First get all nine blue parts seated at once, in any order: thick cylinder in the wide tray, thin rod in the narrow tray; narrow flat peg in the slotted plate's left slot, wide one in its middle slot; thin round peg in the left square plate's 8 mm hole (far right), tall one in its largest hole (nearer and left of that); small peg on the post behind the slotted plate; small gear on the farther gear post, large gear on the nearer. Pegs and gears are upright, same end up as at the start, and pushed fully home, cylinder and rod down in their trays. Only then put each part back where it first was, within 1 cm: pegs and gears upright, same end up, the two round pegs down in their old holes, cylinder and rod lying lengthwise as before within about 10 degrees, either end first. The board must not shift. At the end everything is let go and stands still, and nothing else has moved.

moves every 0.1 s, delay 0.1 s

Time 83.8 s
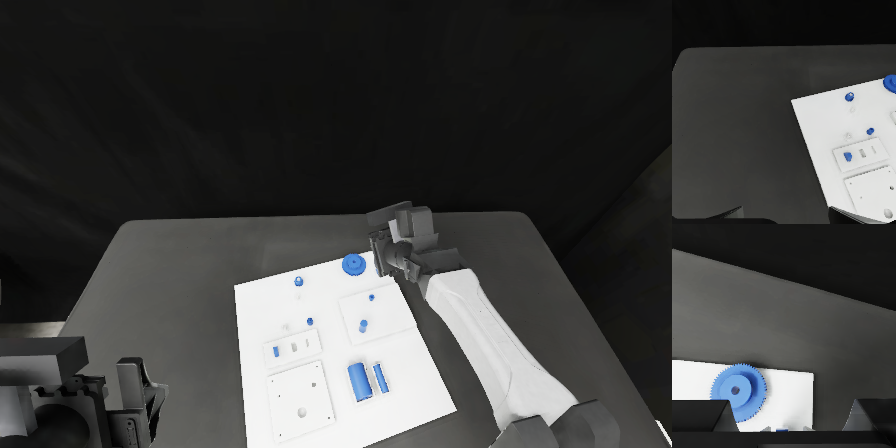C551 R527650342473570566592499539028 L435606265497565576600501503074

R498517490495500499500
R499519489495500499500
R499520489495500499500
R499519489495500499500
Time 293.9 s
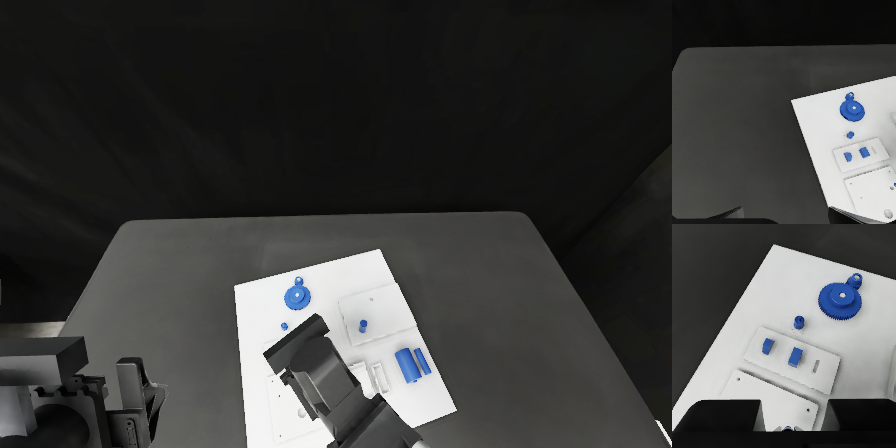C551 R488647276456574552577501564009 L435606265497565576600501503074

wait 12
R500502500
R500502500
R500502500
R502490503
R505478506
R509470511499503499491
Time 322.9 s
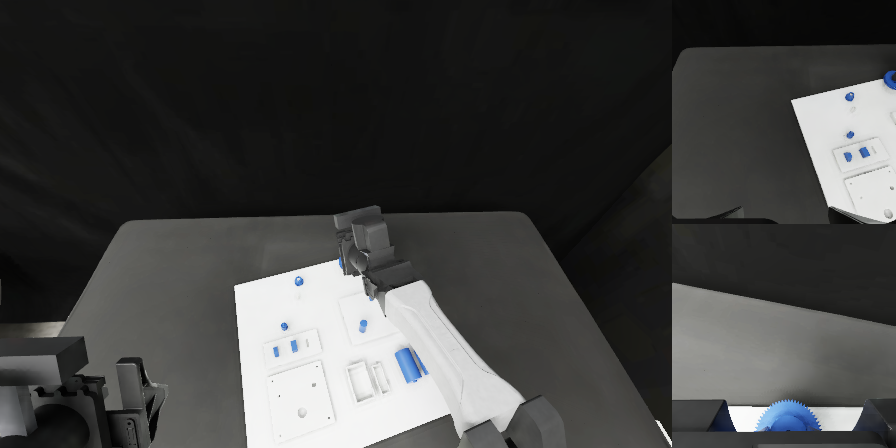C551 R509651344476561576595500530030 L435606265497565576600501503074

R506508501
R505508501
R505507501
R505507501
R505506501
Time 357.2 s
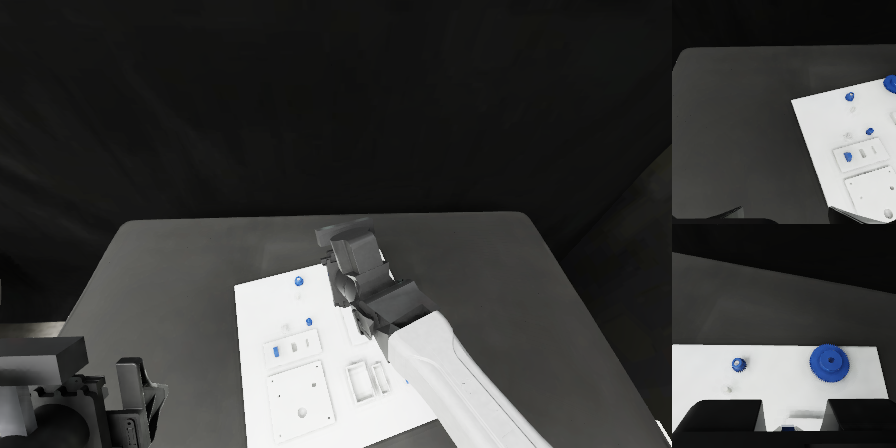C551 R505635319476571566594502533009 L435606265497565576600501503074

R530511528498495497492
R530509530499495498492
R522509524499495499492
R522516522499496499492
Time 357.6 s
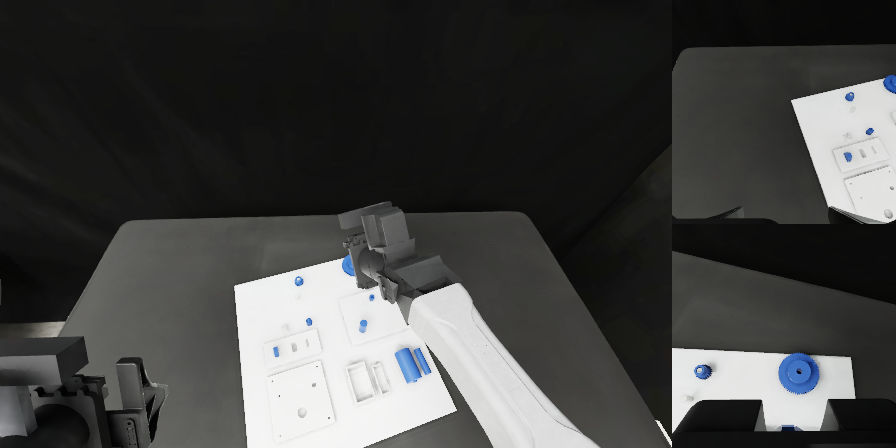C551 R515636328475572565594500535009 L435606265497565576600501503074

R521523521498496499492
R516523516498497499492
R515527514498498499492
R513527512
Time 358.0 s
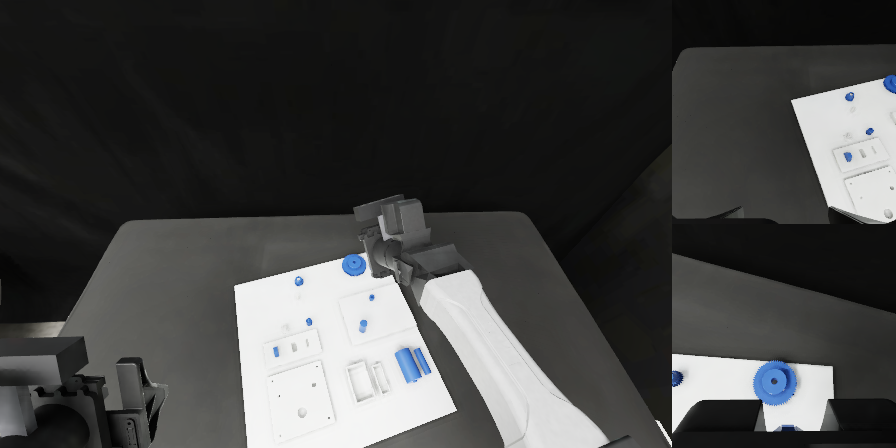C551 R521640333474573563593500537009 L435606265497565576600501503074

R511525513
R510523513
R508517511
R507515509
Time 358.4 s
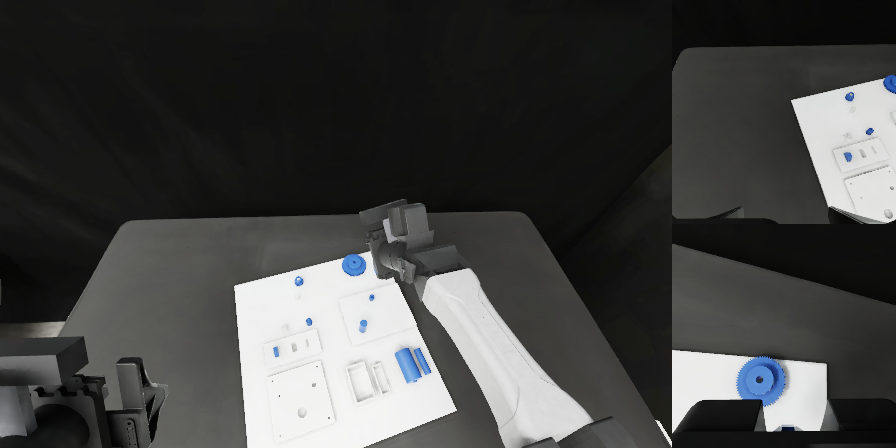C551 R524646335474574562592500538009 L435606265497565576600501503074

R505514509
R505515509
R506519507
R506520507
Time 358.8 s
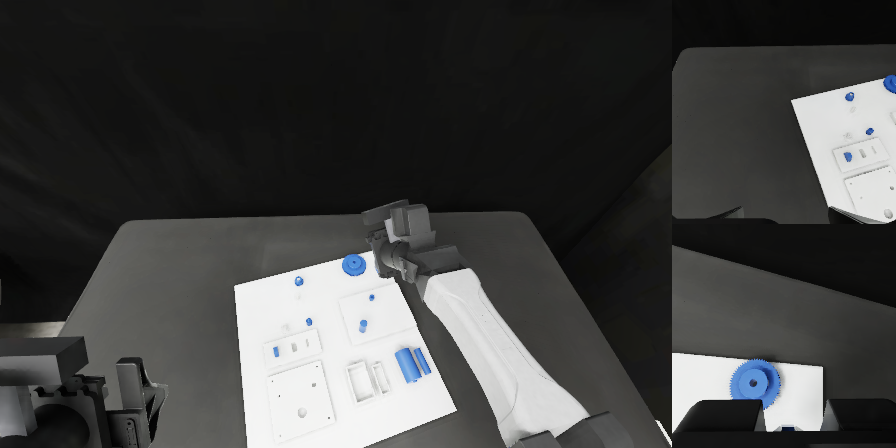C551 R525647337473573563592500539009 L435606265497565576600501503074

R507520507
R506517506
R505515505
R503512504
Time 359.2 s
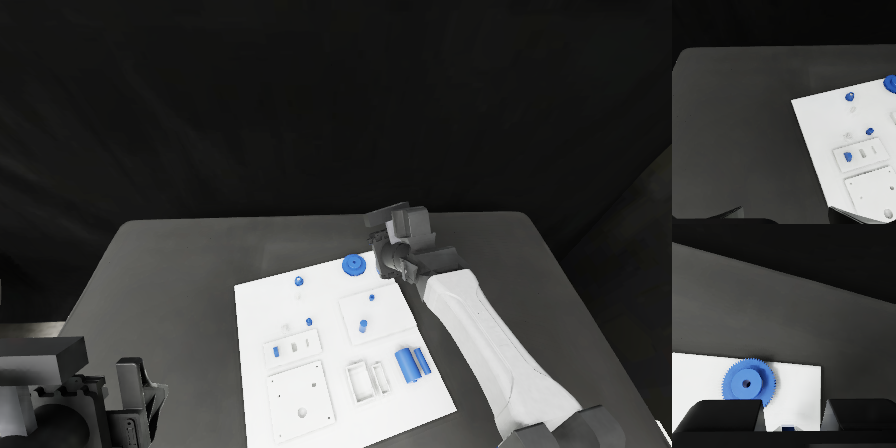C551 R526650338474573563592500539009 L435606265497565576600501503074

R503511504
R503511504
R503511504
R503510502
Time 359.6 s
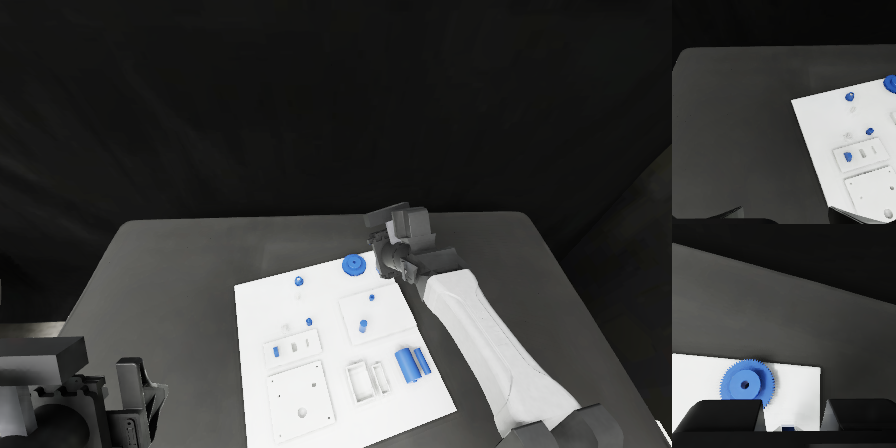C551 R526651338473573563592500539009 L435606265497565576600501503074

R502507501
R501502501
hold
hold
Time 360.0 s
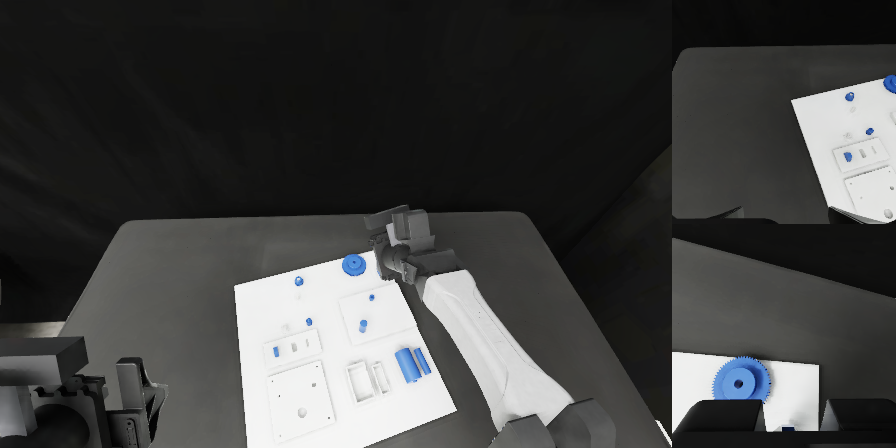C551 R526653339474574562592500538009 L435606265497565576600501503074

hold
R500501500
R500504499
R500506498499500500505
R501509496
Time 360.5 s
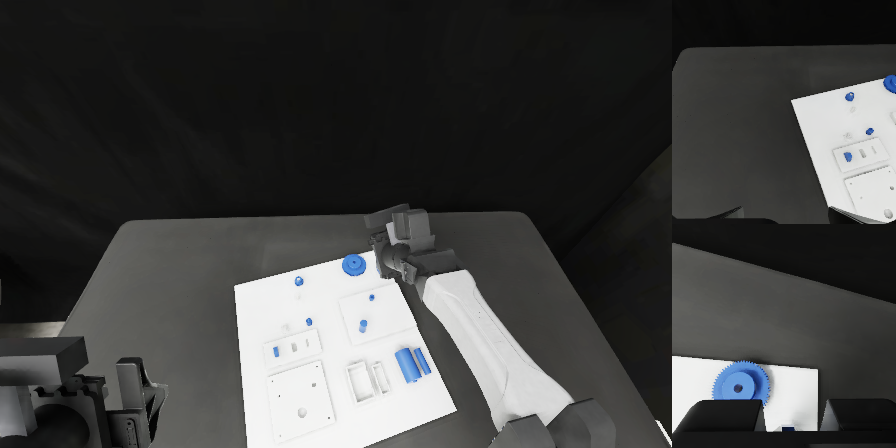C551 R526652340473572564592500538009 L435606265497565576600501503074

R501510495496500499508
R501510494496500499500
R501509495497500499500
R501505496
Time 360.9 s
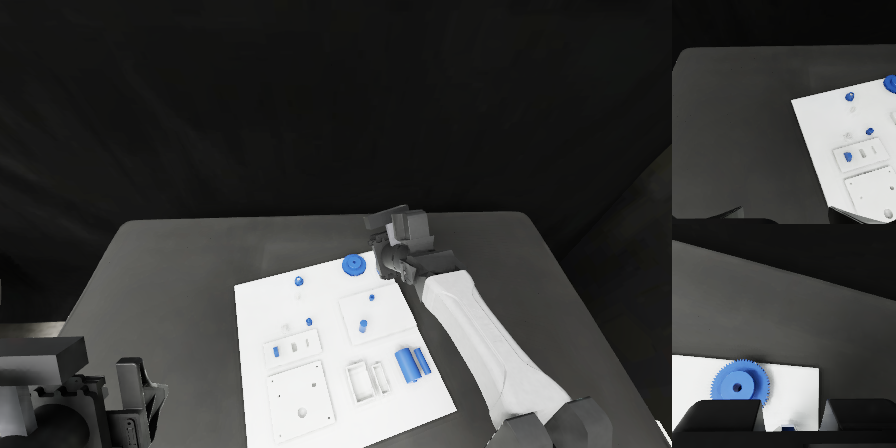C551 R526653339474573563592500539009 L435606265497565576600501503074

R501504496498500499522
R501504496498500499521
R501503496498500500512
R500503497
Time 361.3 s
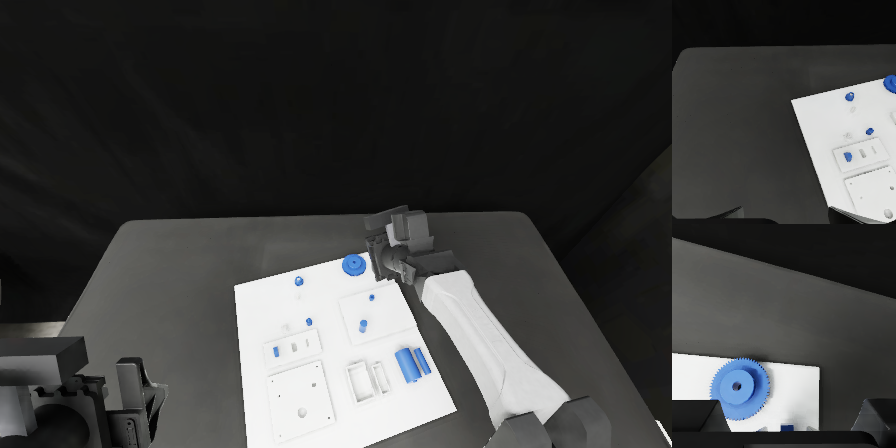C551 R526654339474573563592500539030 L435606265497565576600501503074

R500503497
R500502498
R500502498
R500502498
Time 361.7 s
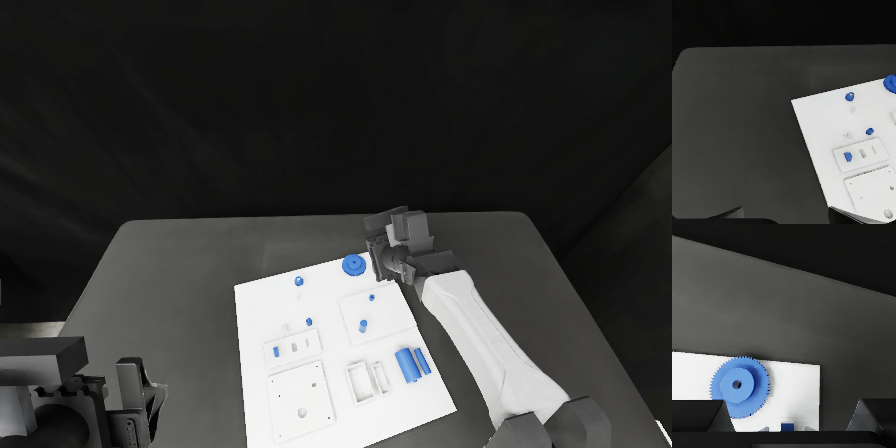C551 R526654339474574562592500539030 L435606265497565576600501503074

hold
hold
hold
hold
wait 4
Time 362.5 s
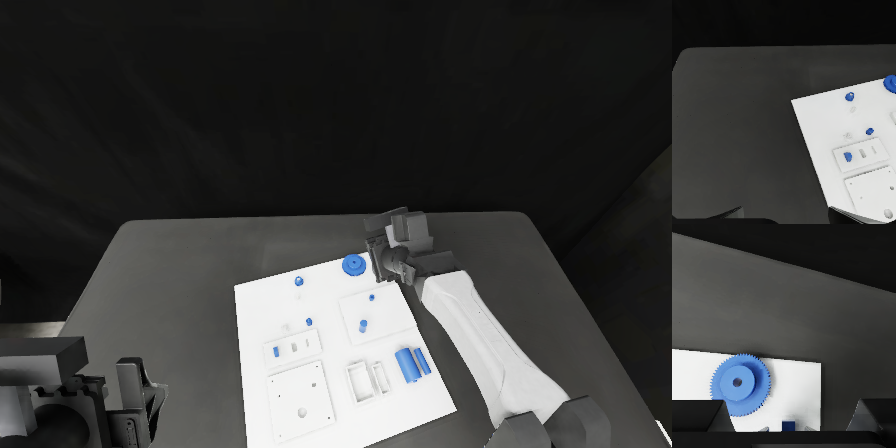C551 R526655338474574562592500539030 L435606265497565576600501503074

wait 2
R500488502503500500500 L507508505
R499476503505500501500 L514516509499498500500
R499463504507500501500 L520527514496496499491
R499448507510500502500 L524538515493494499491
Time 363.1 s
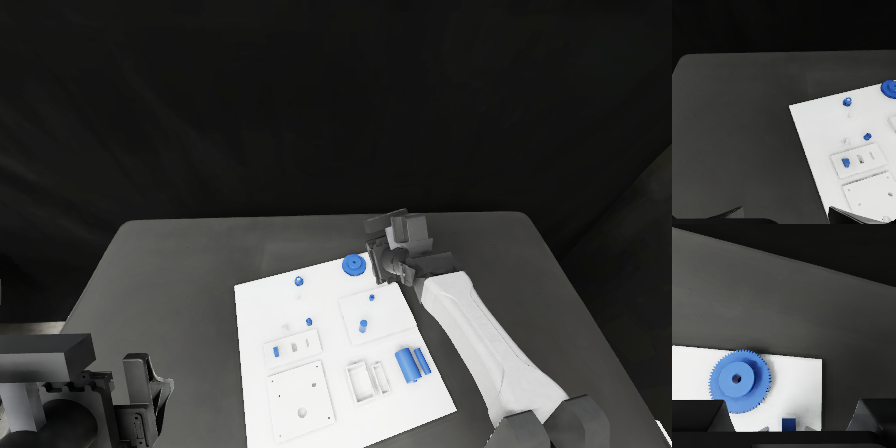C551 R526656338474575561592501539030 L439607268498564577600500503066

R499442507511500502500 L519537513493492499500
R502435501511500502500 L518536512493491499492
R505434494510500502500 L518534514494489499489
R506439488508500501500 L520535515494489499500
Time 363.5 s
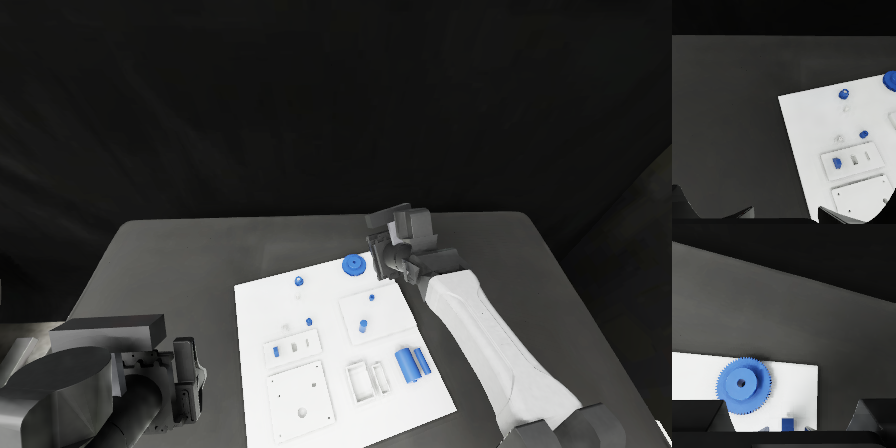C551 R527647337473572564592500539030 L447617273494569572600500508052

R510444481506501501500 L521535515494489499492
R512449474505502500500 L521532517495489499488
R514451469505503500500 L521528519496489499500
R516452467506505500509 L522524522498489499492
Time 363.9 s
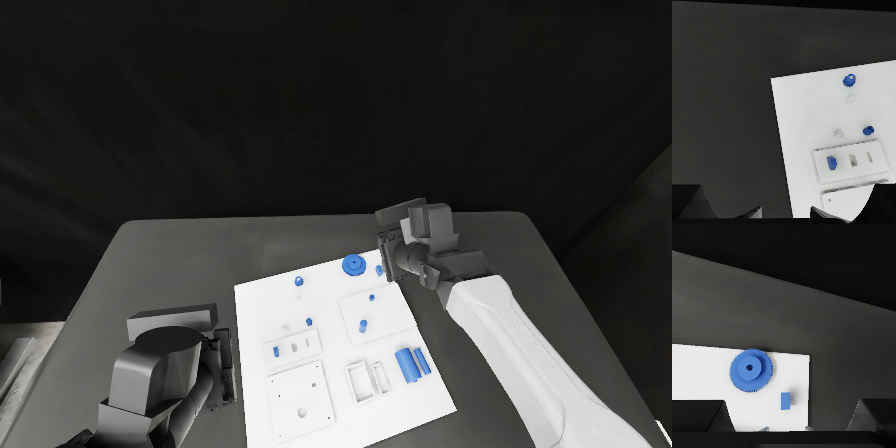C551 R531638328474572564593500538030 L454631277489576564599501516045

R518454468507506500508 L524521524499490498489
R519456468507507500500 L524520524500490498500
R515464480506506500500 L517513518501492498500
R516467479506507500509 L516513516501493499493
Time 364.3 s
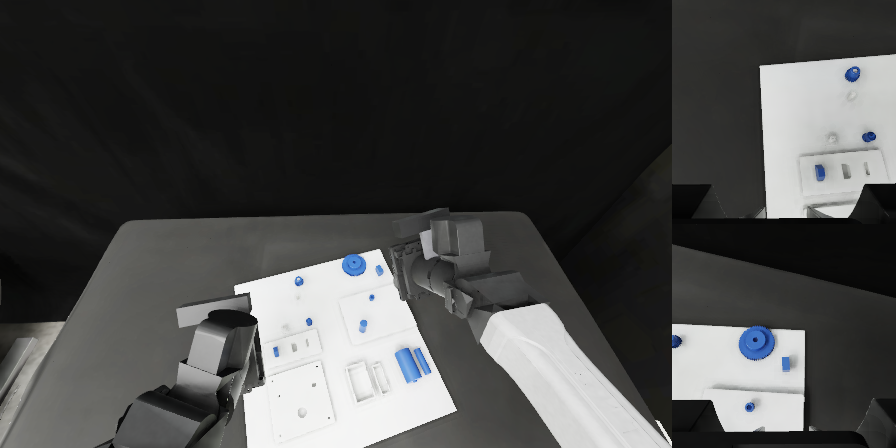C551 R535630317476572565594501534038 L461639282485579560597501523035

R518470474506508500509 L517514517501494499494
R521469466505509499505 L521519520501494499500
R516467479507508499500 L516516514500495499500
R516465479507508499508 L512513512501496499500
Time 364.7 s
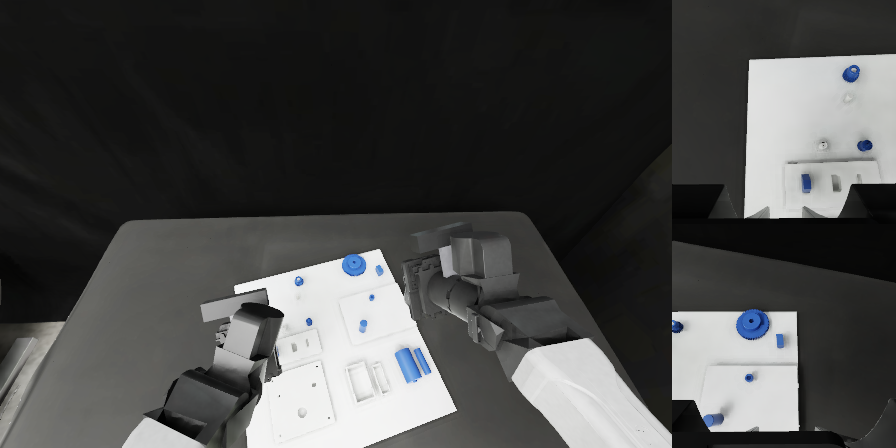C551 R540627307479572566596501529048 L466646286482580558596502527028

R518470473506509499508 L511509513502497499500
R521472466505510499500 L513511515503498500500
R517473476505508499500 L512509511
R517473475505508499508 L508506507
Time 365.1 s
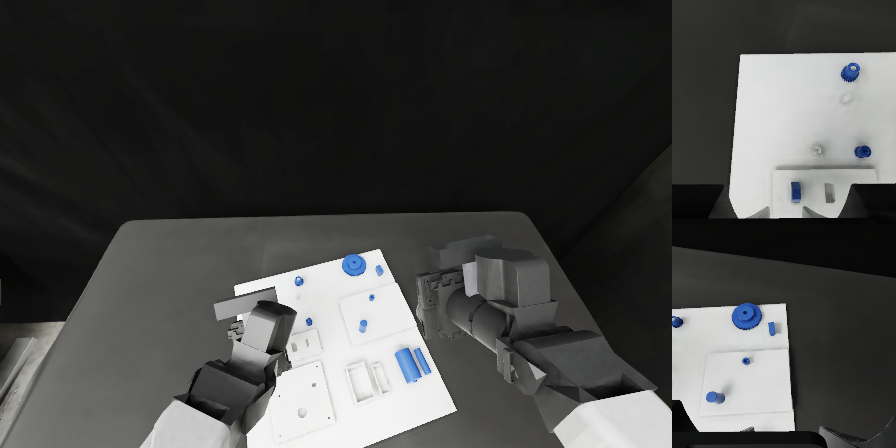C551 R544622298484571569597500523056 L468649288482579558596501529028

R519475471504508499509 L505501506
R522476463503509499500 L503499507
R517476475505507499500 L504499507
R516476476505507499507 L504499507
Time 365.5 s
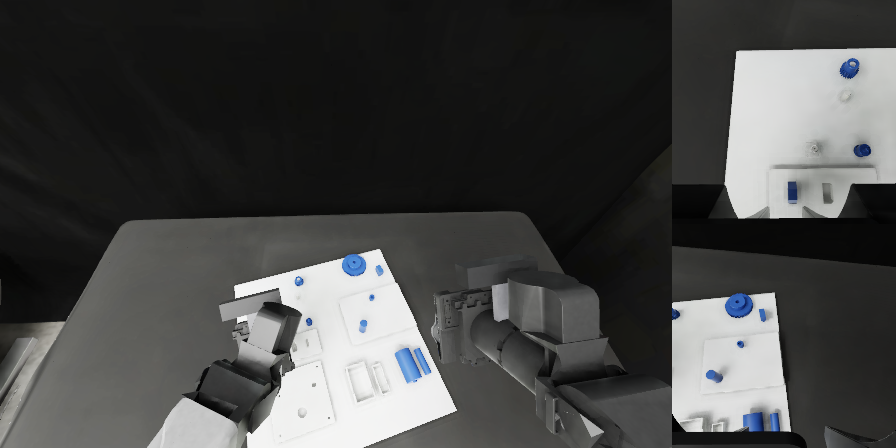C551 R549618288488571570599500517065 L468650288481579558596501529028

R516480474504506499508 L504499505
R517482472503507498500 L503500502
R515480476504506498500
R511482485504505499500
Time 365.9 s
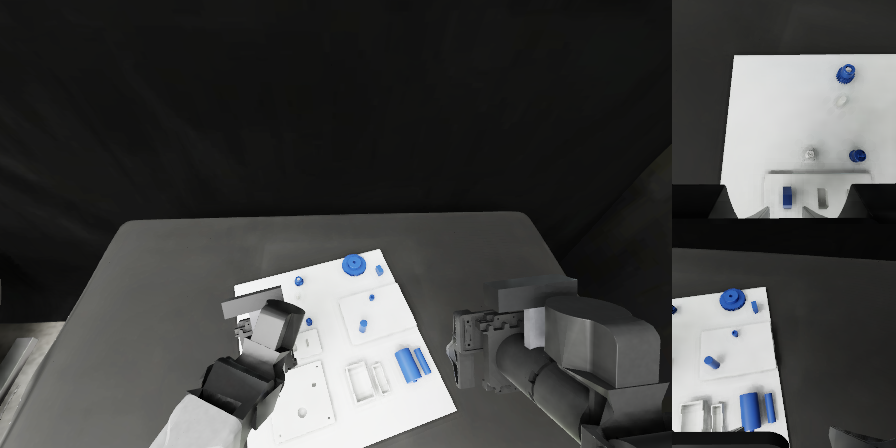C551 R553615280491571570599500513073 L469649289481579559596501530028

R510485487503504499500
R510488488503504499500
R509488487503503499500
R508486488504503499500
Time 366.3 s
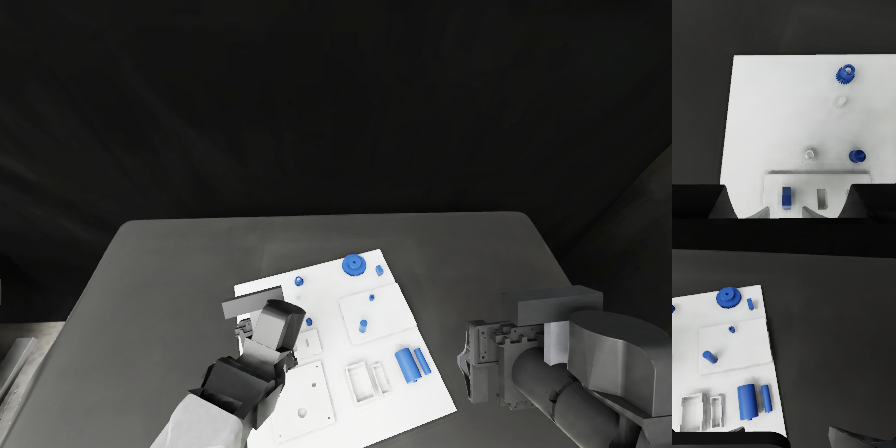C551 R555614277492571570599500511073 L469649289481578559595501530028

R507486489504503498500
R507488489503502498500
R508489490503502498500
R508489491503502499500
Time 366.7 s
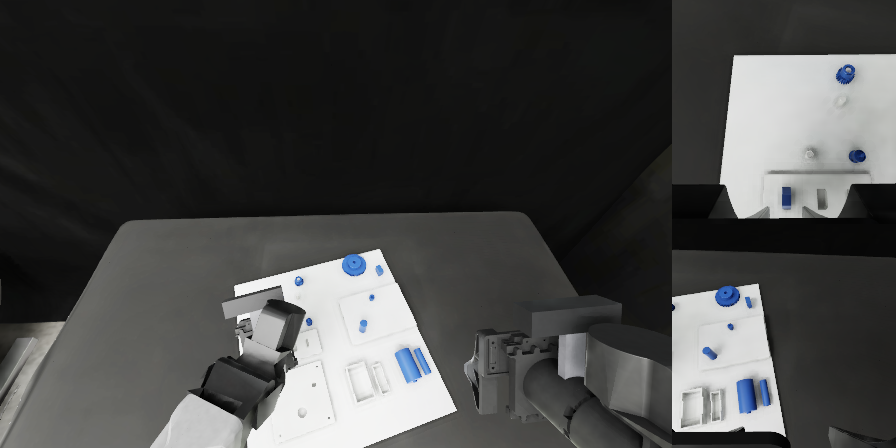C551 R556612274493571571600500509073 L469649289481578559595501530028

R506489493503502499500
R504490495503501499500
R503491497503501498500
R502491497503501498500
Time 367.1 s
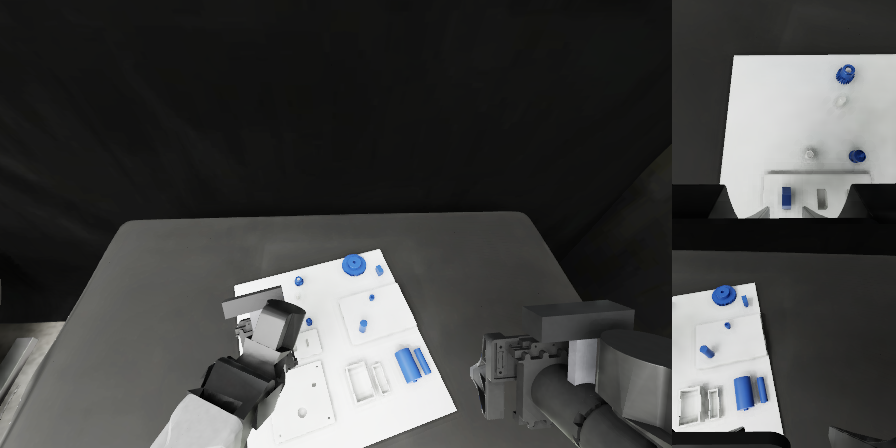C551 R557612273494570571600500508073 L469649289481578559595501530028

R503491497503501498500
R502491497503501499500
R502492497
R502495498
hold
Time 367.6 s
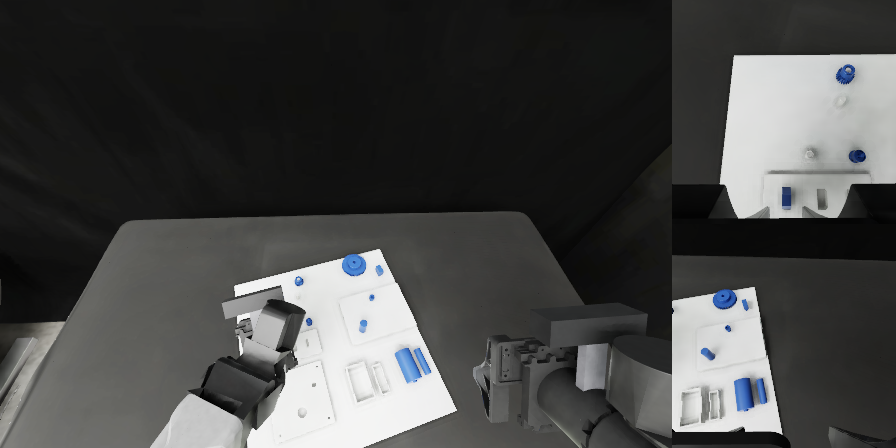C551 R557610272495569573600500508073 L469649289481578559595501530028

hold
hold
hold
L499501506501500499500
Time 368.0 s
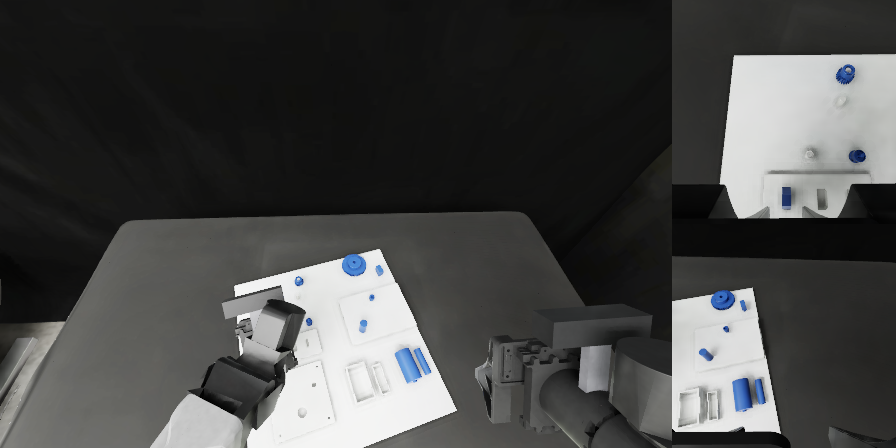C551 R558610272495569573600499507073 L469649289481578559595501530028

L498502512502500499500
L497502511
L497507505
L497509502
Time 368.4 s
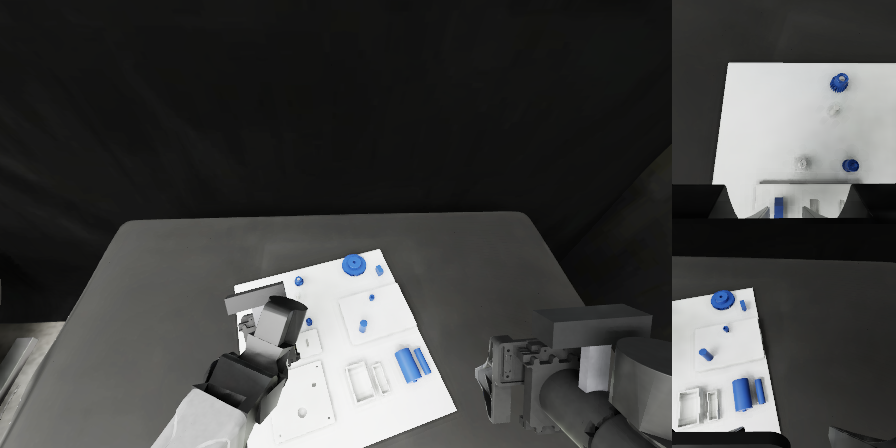C551 R558610272495569573600499507073 L470650293482577561595499530028

L496511501
L495510499
L494511496
L493513493496500501500
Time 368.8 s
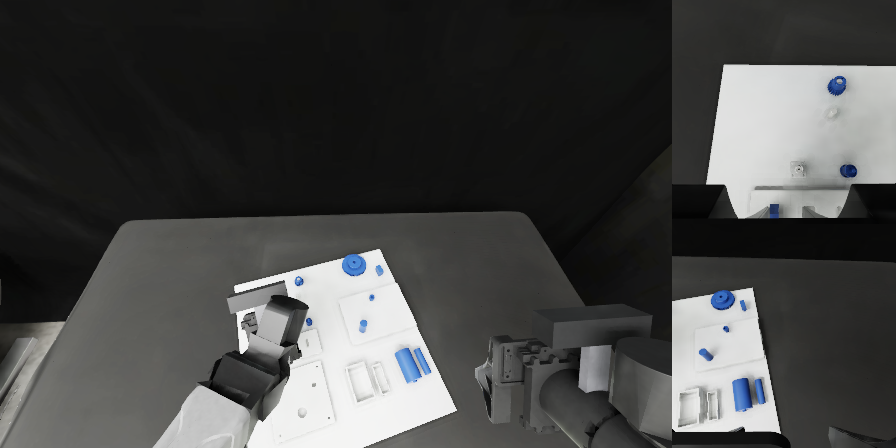C551 R558610272495569573600499507073 L471651294482576562595498530028

L492515491495500501500
L491516490495500501500
L492515490495500501500
L492514490495500501500
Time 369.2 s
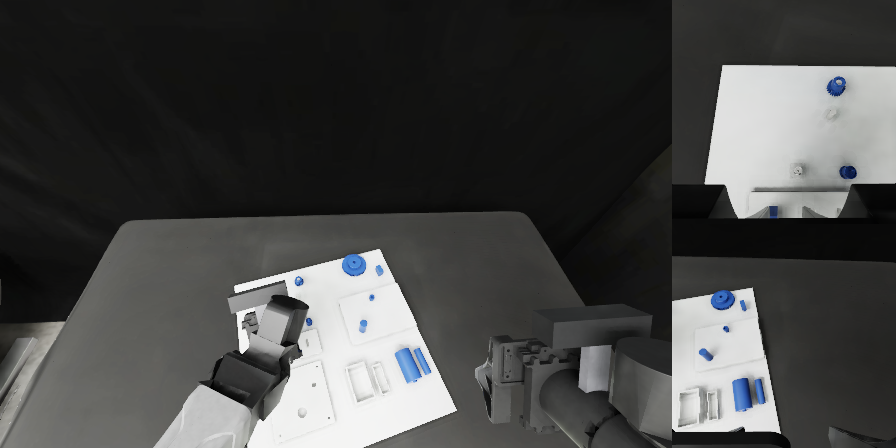C551 R558610272495569573600499507073 L471651294482576562595498530028

L492514490495500501500
L492514490495500501500
L492514490495500501500
L492512492496500501500
L494507495
L497503498
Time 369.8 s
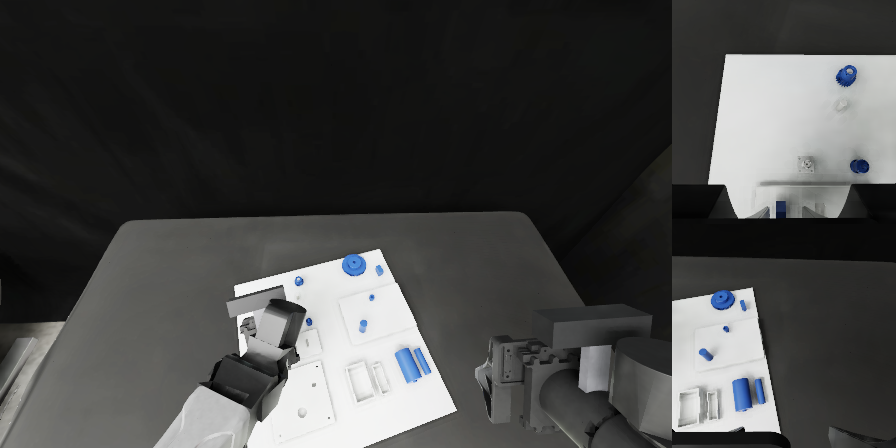C551 R558610272495569573600499507073 L469654292481578559595500530028

hold
hold
hold
L500500500500500500471
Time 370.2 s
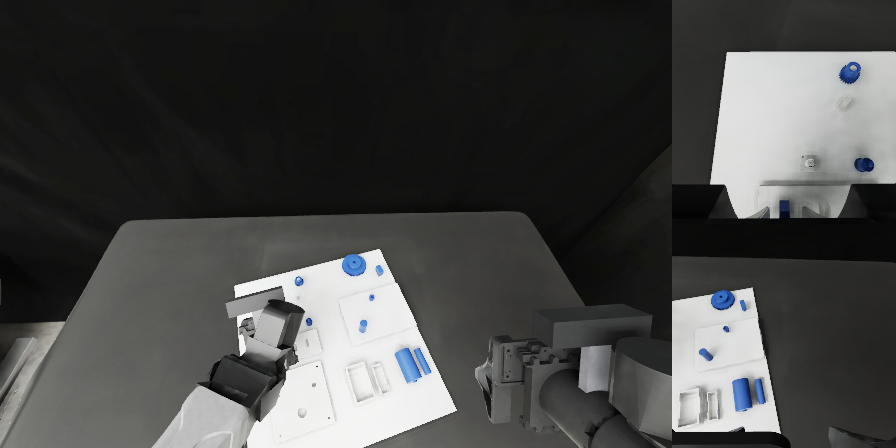C551 R558610272495569573600499507073 L469654292482578559596500530028

L500500499500500500471
L500500499500500500485
L501500499500500500494
L501500500500500500494
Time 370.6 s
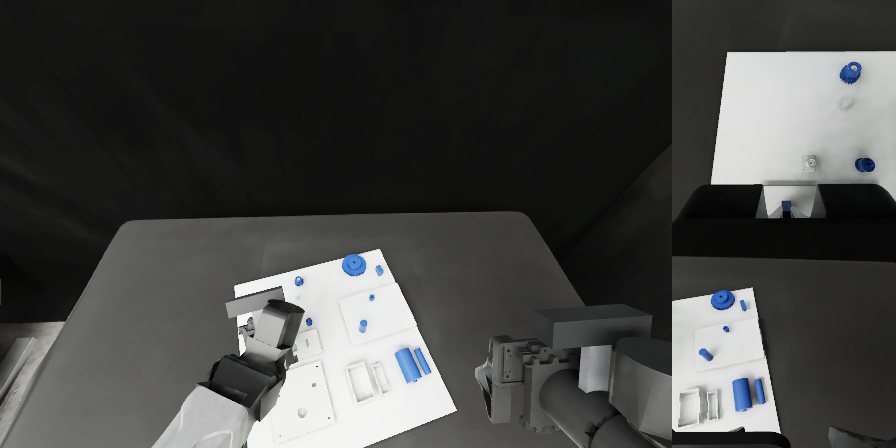C551 R558610272495569573600499507073 L469654292481578559596500530006

L501500500500500500494
L501492501502500499494
L501483502504500499494
L502472503506500498494
L502461504509500496494
L500454510509500497494
L499451515508500497494
L495455528505500498494
L492456540505500498494
